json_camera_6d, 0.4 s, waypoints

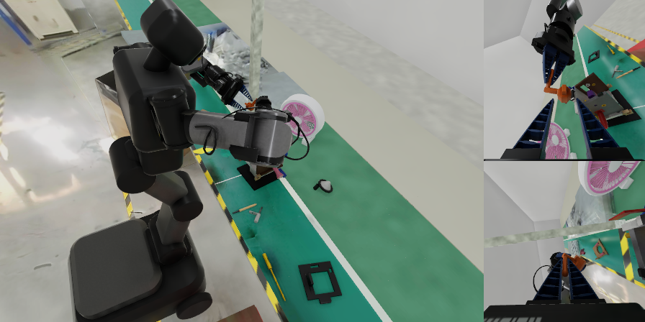R 59 -230 1213, -12 -58 81, -8 81 58, 10. L 21 -236 1269, 68 64 -34, -59 76 27, 43. Camera 1081, 1 -69 -73
{"right": {"position": [0.059, -0.230, 1.213], "rotation": [0.990, -0.006, 0.139, -0.075, 0.814, 0.576], "gripper": 0.010}, "left": {"position": [0.021, -0.236, 1.269], "rotation": [-0.434, -0.020, -0.901, -0.587, 0.764, 0.266], "gripper": 0.043}}

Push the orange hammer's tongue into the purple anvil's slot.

{"right": {"position": [0.059, -0.230, 1.213], "rotation": [0.990, -0.006, 0.139, -0.076, 0.814, 0.576], "gripper": 0.000}, "left": {"position": [0.038, -0.221, 1.260], "rotation": [-0.439, -0.023, -0.898, -0.590, 0.761, 0.269], "gripper": 0.000}}
